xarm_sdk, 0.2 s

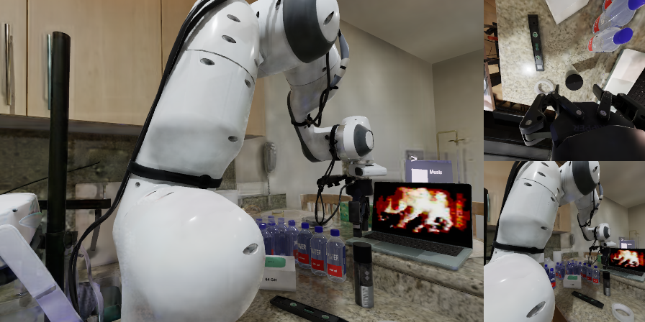R 614 81 207, 0 0 -100, 98 21 0, 82. Camera -100 -254 406, 62 78 4, 78 -62 -3
arm.set_servo_cartesian([613.8, 80.8, 206.8, -179.8, 0.0, 102.1])
arm.set_gripper_position(787)

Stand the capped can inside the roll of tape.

arm.set_servo_cartesian([613.3, 80.7, 176.3, -179.9, -0.1, 102.2])
arm.set_gripper_position(792)
